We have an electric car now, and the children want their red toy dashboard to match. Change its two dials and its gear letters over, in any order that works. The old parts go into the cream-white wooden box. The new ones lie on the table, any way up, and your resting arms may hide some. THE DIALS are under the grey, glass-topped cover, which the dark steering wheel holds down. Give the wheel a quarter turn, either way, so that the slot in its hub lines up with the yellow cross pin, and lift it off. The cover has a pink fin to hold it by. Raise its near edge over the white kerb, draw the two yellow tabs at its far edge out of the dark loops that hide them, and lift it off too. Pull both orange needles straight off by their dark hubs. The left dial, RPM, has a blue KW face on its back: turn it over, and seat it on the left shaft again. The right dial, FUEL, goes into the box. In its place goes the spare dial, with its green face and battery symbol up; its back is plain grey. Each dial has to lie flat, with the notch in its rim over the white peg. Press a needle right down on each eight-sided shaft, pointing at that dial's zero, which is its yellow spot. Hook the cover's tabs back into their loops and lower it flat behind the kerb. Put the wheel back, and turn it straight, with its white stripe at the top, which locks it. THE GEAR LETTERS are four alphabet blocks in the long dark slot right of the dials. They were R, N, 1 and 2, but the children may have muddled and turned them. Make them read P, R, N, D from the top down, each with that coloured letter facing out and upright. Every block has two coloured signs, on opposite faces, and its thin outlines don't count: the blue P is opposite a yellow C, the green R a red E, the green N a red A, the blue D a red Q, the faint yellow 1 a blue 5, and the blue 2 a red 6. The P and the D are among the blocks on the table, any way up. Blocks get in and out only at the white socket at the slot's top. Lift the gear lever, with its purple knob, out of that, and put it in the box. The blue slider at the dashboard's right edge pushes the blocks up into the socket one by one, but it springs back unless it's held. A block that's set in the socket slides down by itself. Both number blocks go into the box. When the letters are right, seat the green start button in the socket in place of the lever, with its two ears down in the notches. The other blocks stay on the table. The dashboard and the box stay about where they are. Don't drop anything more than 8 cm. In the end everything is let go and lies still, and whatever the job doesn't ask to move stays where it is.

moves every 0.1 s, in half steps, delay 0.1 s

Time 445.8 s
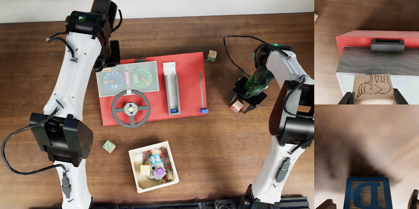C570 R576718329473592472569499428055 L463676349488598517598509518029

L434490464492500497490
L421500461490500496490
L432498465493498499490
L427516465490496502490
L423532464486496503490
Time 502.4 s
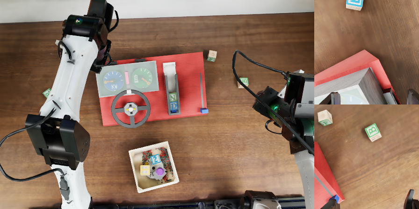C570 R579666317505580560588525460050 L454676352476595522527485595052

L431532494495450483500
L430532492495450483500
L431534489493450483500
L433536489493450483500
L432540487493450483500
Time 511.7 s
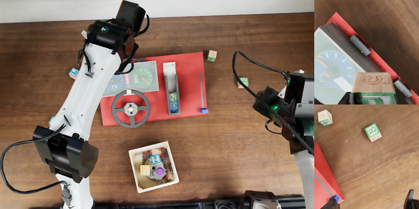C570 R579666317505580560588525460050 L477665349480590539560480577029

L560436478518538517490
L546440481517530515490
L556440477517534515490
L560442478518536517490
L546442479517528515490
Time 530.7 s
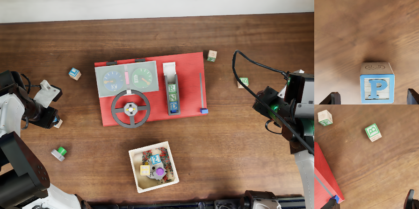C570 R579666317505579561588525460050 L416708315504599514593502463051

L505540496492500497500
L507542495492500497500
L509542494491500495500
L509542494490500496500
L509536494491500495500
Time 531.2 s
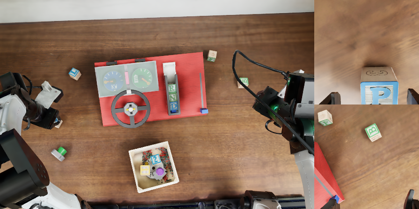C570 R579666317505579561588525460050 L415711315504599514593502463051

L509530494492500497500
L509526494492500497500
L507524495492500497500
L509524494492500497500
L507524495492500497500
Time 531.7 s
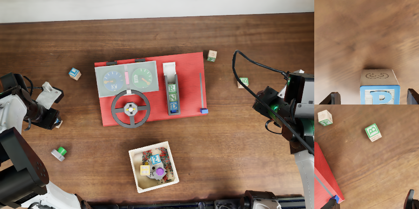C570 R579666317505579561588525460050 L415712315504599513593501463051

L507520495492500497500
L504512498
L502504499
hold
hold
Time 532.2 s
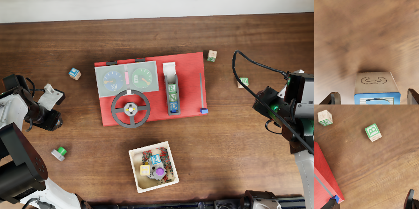C570 R579666317505579561588525460050 L416715314506599510593498463051

hold
L501498502501500502460
L501498502501500502460
L500498500501502502469
L500500500501502502471
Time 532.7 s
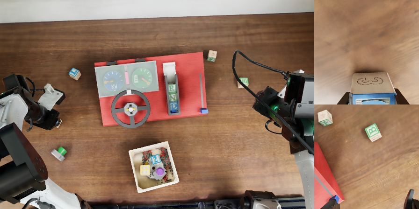C570 R579666317505579561588525460050 L416715314506599510593498464030

L498500501500502500471
L498498501500500500471
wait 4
L498474501
L499448503
L509408527510498509490
L516374556520496518490
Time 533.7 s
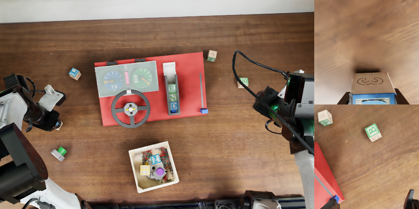C570 R579666317505579561588525460050 L417713312508600505593495463030

L541360578526490522490
L556366585528482521490
L574386580526476517490
L582400575525470514490
L575412562526470511490
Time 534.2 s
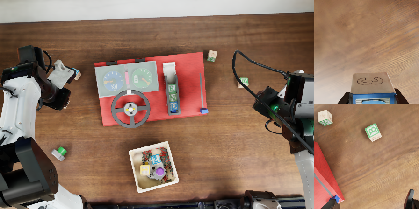C570 R579666317504579561588525460050 L431693326497599516593509464030

L564422552525470509490
L553430541524470505490
L534440531521476504490
L540442529520478502490
L551442529522478502490
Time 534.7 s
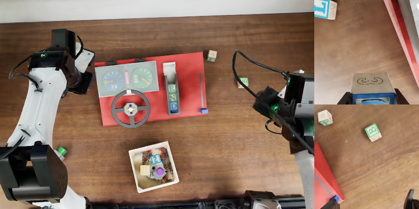C570 R579666317504579561588525460050 L445684335491597524596515475030

L566438534524480501490
L548448528522482500490
L547450526521480498490
L551452525521480498490
L570450528523480497490
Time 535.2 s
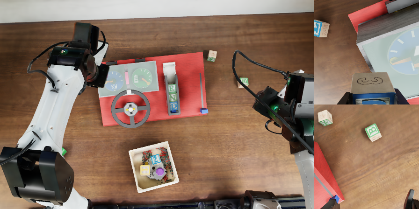C570 R579666317504579561588525460050 L458677339489594533597518483030

L552462522518482497490
L551468520517480495490
L555472519517480493490
L571468521520482492490
L555472519519484492490
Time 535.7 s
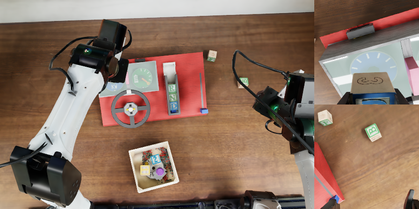C570 R579666317504579561588525460050 L473672342489591541598516490030

L554472521519482492490
L560472521520480490490
L576470521521482489490
L559474517520484490490
L556476516519482488490
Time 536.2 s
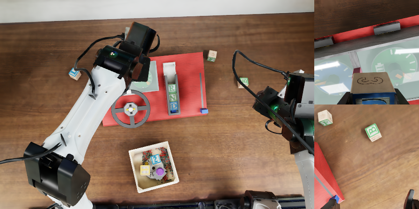C570 R579666317504579561588525460050 L488669342491588547599512496030

L562478514519482488490
L579478513520482485490
L562482514517484489490
L558490515516484487490
L561496516518482486490
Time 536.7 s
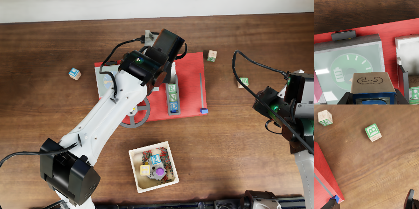C570 R579666317504579561588525460050 L502668342494584553600506502030

L571500514516484485490
L560514514513486488490
L541522522510488492490
L522524523509488494490
L512518519506490498490
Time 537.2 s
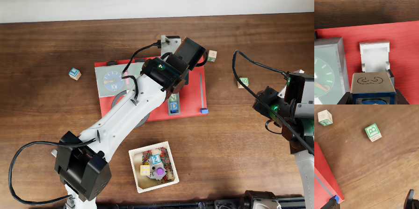C570 R579666317504579561588525460050 L515673343497582558600499507030

L505516517504492500490
L500518517504494500490
L499516520504494500490
L496518517504494500490
L493524516
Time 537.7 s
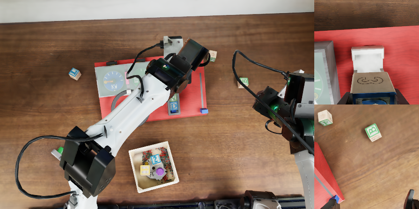C570 R579666317504579561588525460050 L517676346497581559600497509030

L491526515
L486530514500494504490
L487528512500496504490
L487524510
L488518507
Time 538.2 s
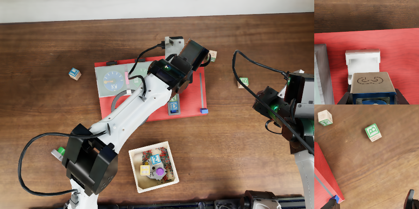C570 R579666317504579561588525460050 L518678347498580560600496509030

L488514507
L488514507
L488514507
L487514505
L487510505
L490504506
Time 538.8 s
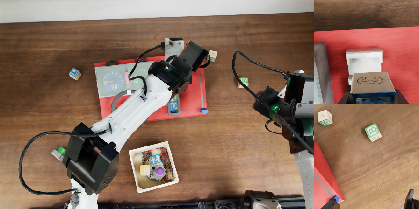C570 R579666317504579561588525460050 L517680347497580559600497509030

L493498505
hold
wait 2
L502504504499500498490
L500512506498500496490
L499518509
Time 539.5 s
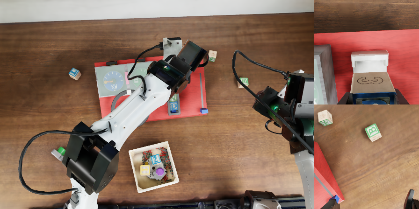C570 R579666317504579561588525460050 L516680349496580560599498510030

L499524507
L502526504
L504526500
L504520500
L506520498
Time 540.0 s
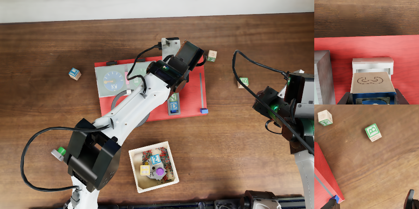C570 R579666317504579561588525460050 L516684351495580560599497511030

L506520500
L506520498
L505518496
L505514496
L505510496
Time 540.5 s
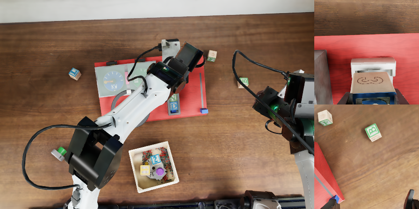C570 R579666317504579561588525460050 L515686351495580560599498511030

L505508496
L507508495
L507506495
L507506495
L505506496
L506504498
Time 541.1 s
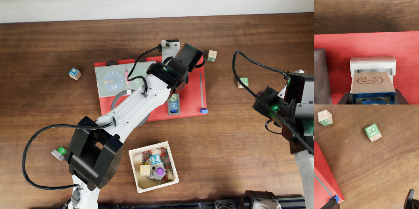C570 R579666317504579561588525460050 L516687351496580560599497511030

hold
hold
hold
hold
hold
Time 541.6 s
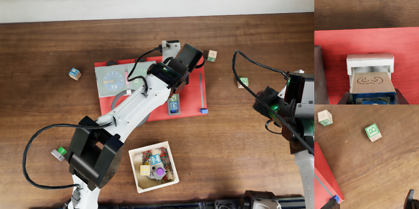C570 R579666317504579561588525460050 L516688351497581559599497510030

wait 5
L499500503
L499504503503500501490
L500506504
L498512505
L495518504
L495518504
L493518503
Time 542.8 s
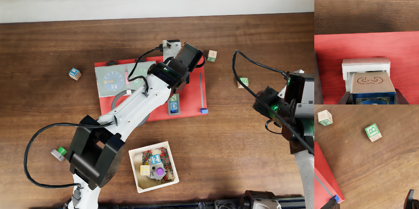C570 R579666317504579561588525460050 L517688352498580560599496510030

L491520504
L491520504
L490522502
L492522501
L490520502
L490522502
L490520502
L492520501
L490522502
L490520502
L490522502
L492520501
L490522502
L492520501
L491516499
L490512497
L491506495
L490502491
L490502491
L491502493
L491502493
L491502493
L491502493
L491502493
L491502493
L491502493
L491502493
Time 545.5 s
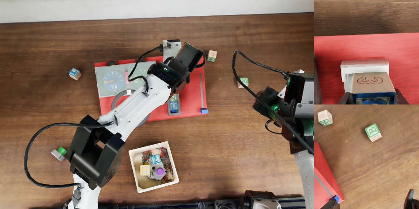C570 R579666317504579561588525460050 L517688352498580560599495510030

L493500494
L497496499
L500492500
L500492500
L500492500
L500492500
L500492500
L500492500
L500492500
L501492502
L498494501508500503490
L498496501512500504490
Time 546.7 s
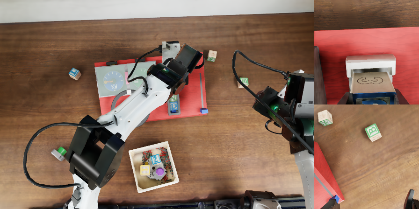C570 R579666317504579561588525460050 L516689351497580559599497510030

L496500502510500504490
L497504503507500506490
L497506503504500505490
L498508505
L496510506
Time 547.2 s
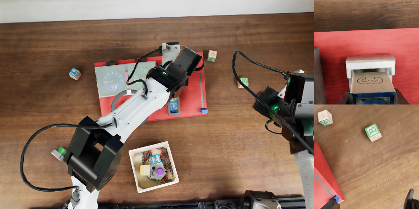C570 R579666317504579561588525460050 L516689351497578562600497509030

L497512508
L497512508
L496512506
L496512506
L496510506
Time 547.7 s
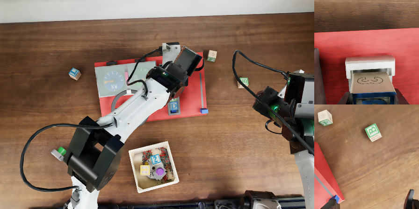C570 R579666317504579561588525460050 L516689351497578563600497509030

L496510506
L496510506
L496510506
L498508505
L497508503
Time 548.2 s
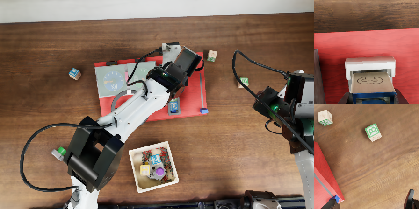C570 R579666317504579561588525460050 L516689351497578563600497509030

L497508503
L497508503
L497508503
L497506503
L496506502
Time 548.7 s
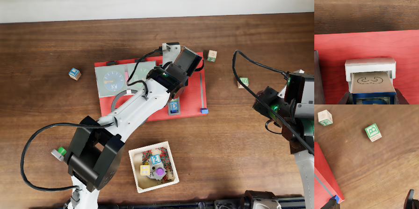C570 R579666317504579561588525460050 L516690352496577564600497509030

L498504501
L498504501
L498504501
L498504501
L498504501
L498504501
L498504501
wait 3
L498502501498500501523
L498502501498500501523
L500500500499500498518
L519496494499506492500
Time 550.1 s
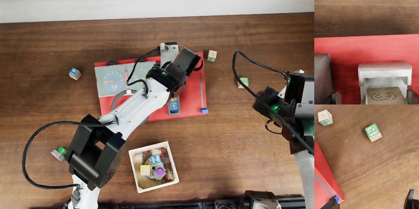C570 R579666317504579561588525460050 L514691353492577564599501512050

L519496494500506494500
L517496495500506494500
L517496495498506494500
L517496495498504494500
L518482482500504494500
L518466469500504494500
L508442456500504496500
L505416444502504495500
L480410446500506500500
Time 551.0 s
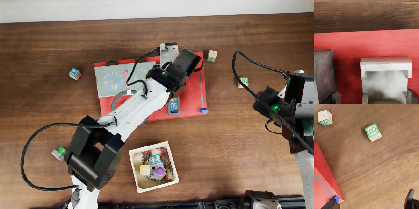C570 R579666317504579561588525460050 L513689350491578562599503511050

L455414458500504504500
L435418468499504507500
L447434481500502506500
L436448485497504508500
L426460483493506514500
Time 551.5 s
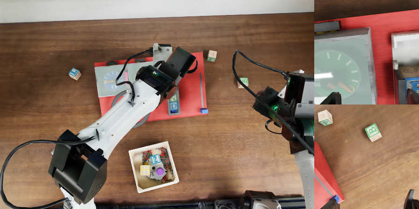C570 R579666317504579561588525460050 L505681342487582556599511508050

L413460482491506515500
L436458485496504510500
L439462482494506511500
L432470476490508513500
L419470477486508514500
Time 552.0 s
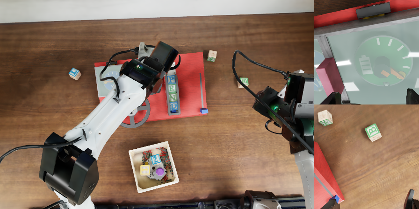C570 R579666317504579561588525460050 L491681339478586546597524503050

L413472473484508513500
L416478469482510514500
L424480468483510511500
L425484464480512510500
L426486461478512509500
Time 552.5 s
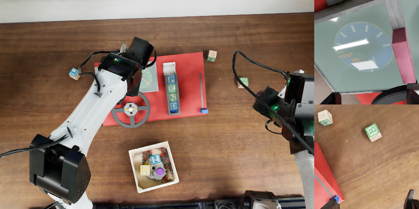C570 R579666317504579561588525460050 L473683334468590531593535493050

L431486463480512508500
L434488460477512507500
L433490456474512506500
L440490460478510505500
L441496457477510501500
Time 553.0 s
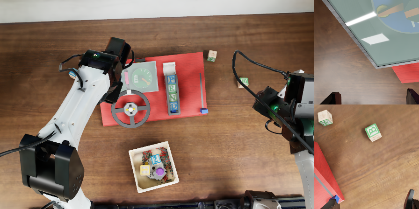C570 R579666317504579561588525460050 L458685327463592512590539480050

L441502451472510501500
L447500455476510499500
L449504454473510498505
L448510448468510496505
L458510455472508496500
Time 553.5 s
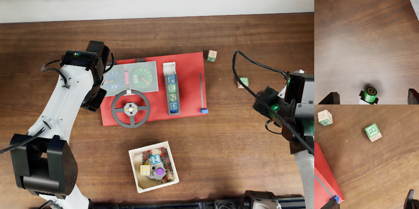C570 R579666317504579561588525460050 L446688318462592495588535468054

L459520452469508493500
L458528446464510491500
L466526453468506491500
L470530452468506489500
L470536447465506488500
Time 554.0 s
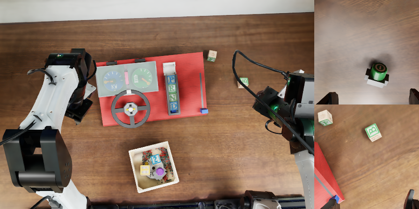C570 R579666317504579561588525460050 L437693309464590475588523458055

L475530454472506490500
L480534456474504489500
L485534463477504490500
L485536463477502490500
L490530470479502491500
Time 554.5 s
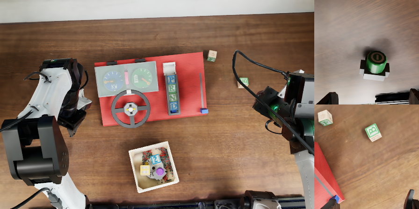C570 R579666317504579561588525460050 L431700301468585458587509452055

L493524477489500494500
L497522482493500494500
L497520486497498497500
L497518488497498497500
L498516490
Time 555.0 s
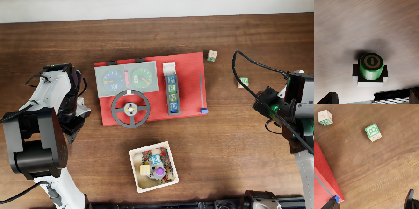C570 R579666317504579561588525460050 L430706296470582450587502451055

L495514489497498499500
L495514489497498499500
L496512491
L500508494
L498504496
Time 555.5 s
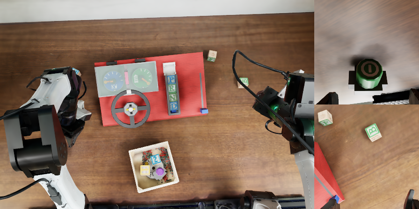C570 R579666317504579561588525460050 L429709295471580448587499451055

hold
hold
hold
L494506490500506500500
L491512482500514500500
L487512479500518500500
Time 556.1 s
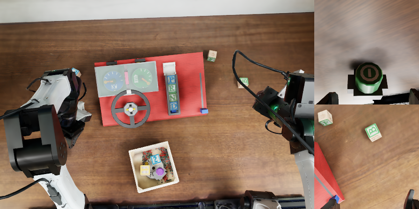C570 R579666317504579561588525460050 L429711294471580448586498450055

L482506482503518501500
L478502488505512502500
L479498491506508504500
L484494498507506506500
L487492499507504506500
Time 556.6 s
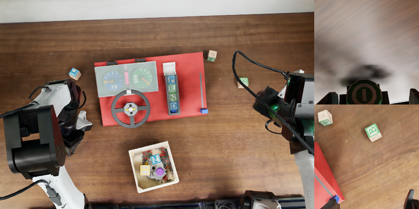C570 R579666317504579561588525460050 L428716289470580448583495444055

L486494502509504505500
L485496500509502505500
L485492500507502506500
L487490501507502506500
L487494501509502505500
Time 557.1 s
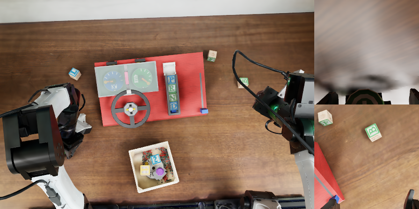C570 R579666317504579561588525460050 L427719287469580448582495444055

L490492502509502505500
L492490501506502504500
L493490503
L493490503
L493490503
L493490503
L495492504
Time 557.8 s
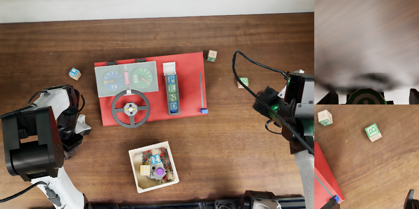C570 R579666317504579561588525460050 L426719287468580449582496443055

L496492506
L497492503
L497494503
hold
hold
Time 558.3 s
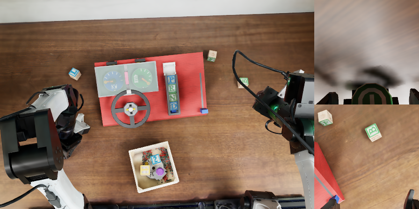C570 R579666317504579561588525460050 L425718287467581451582499442055

hold
L503500503
L504498505
L504498505
L504498505
L504498505
L504498505
L502498506
L502500506
L500500506
L500500506
L502500504
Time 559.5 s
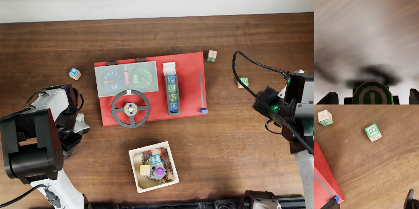C570 R579666317504579561588525460050 L425717288467581451582499442055

hold
hold
hold
L502502499499500498460
L502502499499500498460
L502502499499500498466
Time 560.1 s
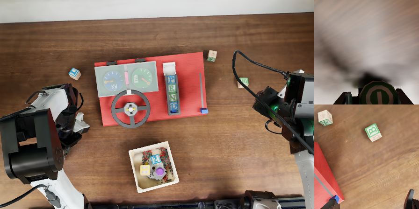C570 R579666317504579561588525460050 L425717288466581452582500443034

L502502499499500498467
L502502499499500498467
L502502499499500498467
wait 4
L500502500500500500521
L500502500500500500521
L500502500500500500518
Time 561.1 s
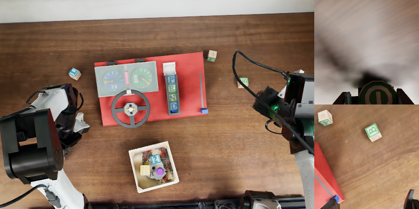C570 R579666317504579561588525460050 L425717288467581451582500443044

hold
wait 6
L505502502498498501500
L510502504
L510500504
L508498503
